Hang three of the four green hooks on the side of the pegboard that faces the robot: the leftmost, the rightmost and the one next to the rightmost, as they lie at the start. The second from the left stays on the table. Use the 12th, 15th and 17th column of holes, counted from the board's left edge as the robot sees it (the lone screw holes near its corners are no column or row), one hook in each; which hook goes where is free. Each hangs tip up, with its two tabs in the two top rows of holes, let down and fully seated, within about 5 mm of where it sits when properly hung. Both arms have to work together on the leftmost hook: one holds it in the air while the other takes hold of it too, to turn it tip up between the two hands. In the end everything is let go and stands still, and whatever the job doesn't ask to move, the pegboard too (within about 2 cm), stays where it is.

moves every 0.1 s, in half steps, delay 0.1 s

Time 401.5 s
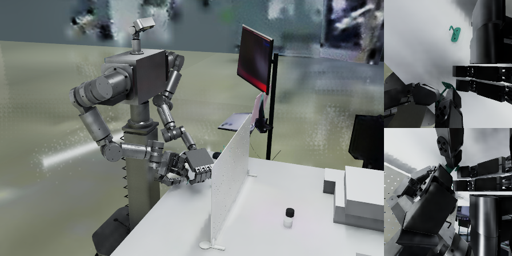C521 R495740705590536475463534414012e410668639 L502741696476594523589532466011e458654780

hold
hold
hold
hold
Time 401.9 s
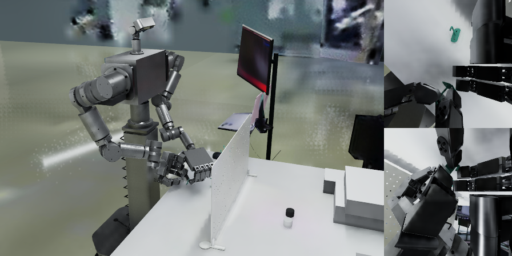C521 R495740705590535475463533413012e409668640 L502740696477595522589530466011e456654781

R501500501497500494500 L499498499496500496500
R500500500493498490500 L499496499492500491500
R499500501493498490500 L497496500493500493500
R499500501497500494500 L499496501497500494500
hold
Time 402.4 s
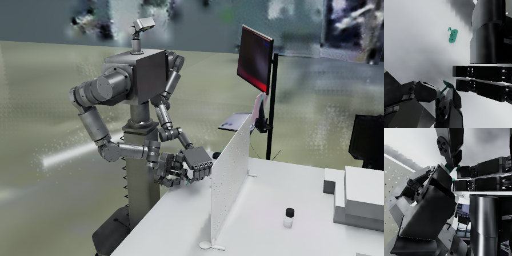C521 R495740705592528474466532412012e408668640 L502739696482597518590524464011e455654781

hold
hold
hold
R506500503499500499500 L506500503497500497500
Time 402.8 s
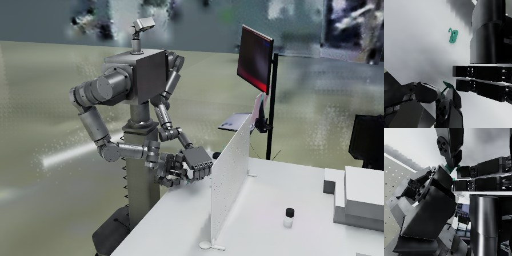C521 R495740705592528474466532412012e408668640 L502739696482597518590524464011e455654782

R510498505497500497500 L510498505
R510498507 L511498506497500497500
R507498504499500499500 L510498505
R507500504496498496500 L507498504497498497500
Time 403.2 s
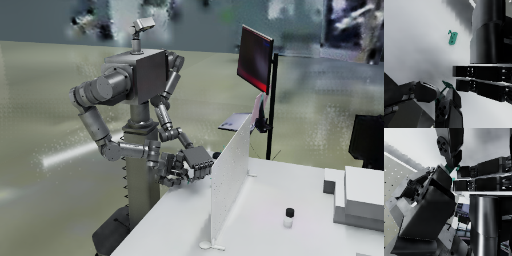C521 R496740706593527473466531411012e409668641 L503739696483597516591522464011e455655783

R507502504495498494500 L507496504496498493500e502512520
R505500506495500494500 L505498506496500493500e503514524
R505500506496500496500 L503496503496502496500
R504500504496500496500 L506496503496500496500
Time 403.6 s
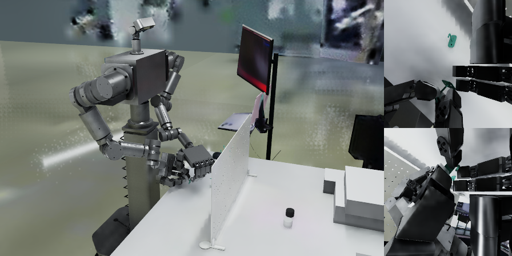C521 R498740707594522473467529410012e409668642 L504738697487598513592517464011e455656786

R501500501 L506500503
R503500503497498497500 L504500502497500497500
R506500503496498496500 L506498503496498496500
R504500502496500496500 L504498504496498496500
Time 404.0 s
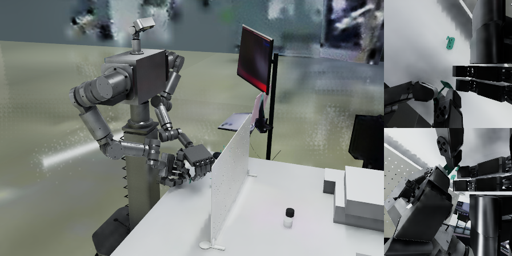C521 R498740707594519473469528409012e410667643 L506737697490599511592513464011e455657787

R504500502 L503500503496500496500e505510517
R503500503497500497500 L503500503e506510519
R503500503497500494500 L504496502496500496500
R504500504497500494500e504502493 L504496502497500494500
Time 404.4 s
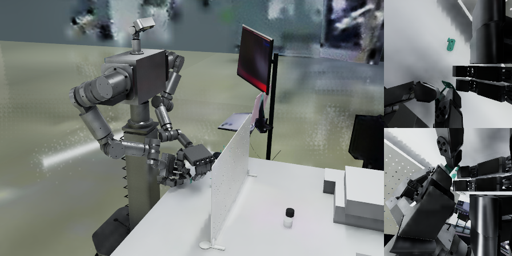C521 R499740708595514473470527408012e410667644 L507737698493600507593509464011e456658789

Re504502493 L503500503497500497500
R501500501496498496500 L503500503496500496500
R503500503495498494500 L503498503496498496500
R504502502495500494500 L503498503496498496500
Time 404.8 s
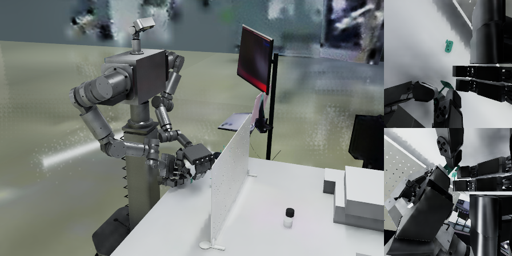C521 R500740708596511473471525408012e411667644 L507736698496600505593505464011e456659789

R503502503496500496500 L506498503496500493500
R503500503496498496500 L503498503496500493500
hold
hold
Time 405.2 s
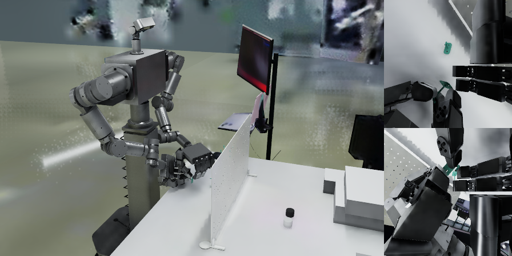C521 R500740709596507473472523407012e411667645 L507736699500600502593501464011e456659790

hold
hold
L500494500500500500510
L500488500500500500510
L504474499500500500509
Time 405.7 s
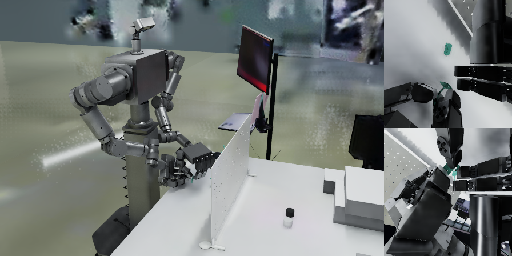C521 R500740709596507473472523407012e411667645 L508735699500600502594501465021e455659791

L506460497500500500506
L515440519496500501505
L523428545490500504500
L518452543493500501500
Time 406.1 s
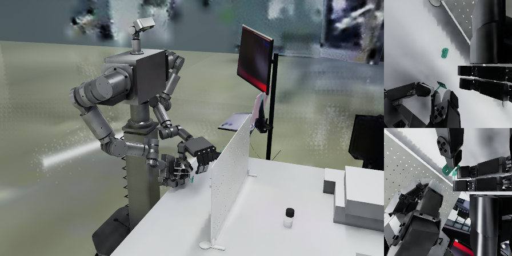C521 R500740709596507473472523407012e411667645 L510725702498600499594502465029e451660796

L509480530
L505488523497500500500
L508486523
L506488524
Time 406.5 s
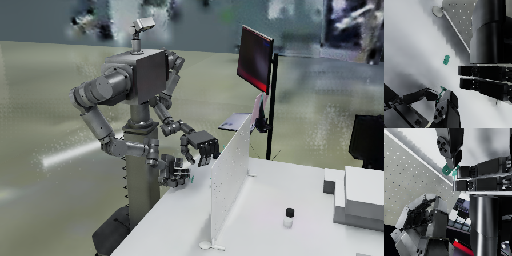C521 R500740709596507473472523407012e411667645 L513719709497600496594501465029e450663807

L506488524497500500500
L508488523
L506490524497500500506
L505492526497500500506
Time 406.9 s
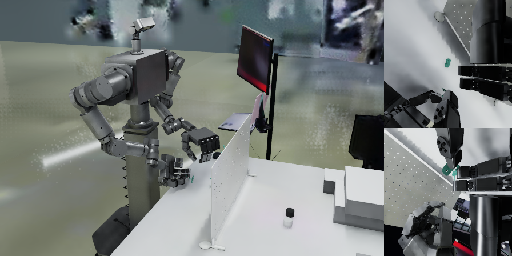C521 R500740709596507473472523407012e411667645 L514717713498600495594501465031e451664812

L506492527499502501500
L506492527499502501500
L506494527497500500500
L506492527
